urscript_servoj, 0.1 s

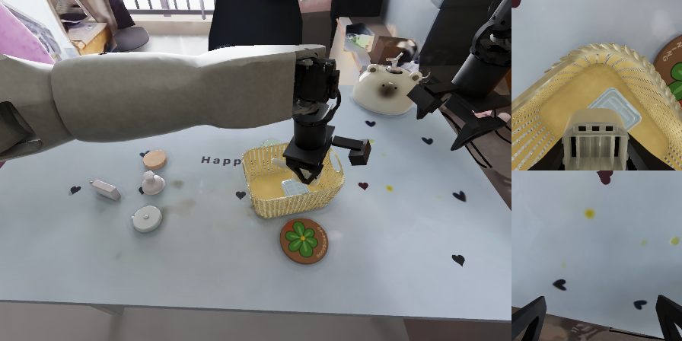R joints -88 -66 80 109 2 -26 99, 527 -294 162, 0 0 -100, 96 28 0, 89. L joints 91 31 -94 -106 16 46 75, 488 -51 77, -6 -14 -99, -89 45 -1, 42. Torso joints -555. Base. Head 0 51. Camera 159 62 492, 63 0 -78, 0 -100 0
servoj([-1.5437, -1.1540, 1.3926, 1.9011, 0.0415, -0.4565, 1.7324]) # right
rq_move(3) # right
servoj([1.5941, 0.5389, -1.6438, -1.8449, 0.2712, 0.8077, 1.3133]) # left
rq_move(136) # left
set_torso([-0.555])
set_base([0.000, 0.000, 0.0000])
set_head([0.0000, 0.8930])

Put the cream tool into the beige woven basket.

servoj([1.5530, 0.5355, -1.6512, -1.8418, 0.2437, 0.8077, 1.3118]) # left
rq_move(193) # left
